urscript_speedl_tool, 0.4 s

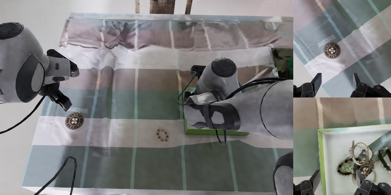R 218 850 439, 2 98 19, 100 0 -10, 70. L -305 708 365, 0 100 0, 80 0 -60, 63. Camera 964, 0 88 48, 100 0 0

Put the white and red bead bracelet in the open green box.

speedl(in_tool([-0.078, -0.118, -0.027, 0.06, -0.12, -0.44]), a=5) # right
rq_move(77) # right
speedl(in_tool([0.000, 0.000, 0.000, 0.00, 0.00, 0.00]), a=5) # left
rq_move(76) # left
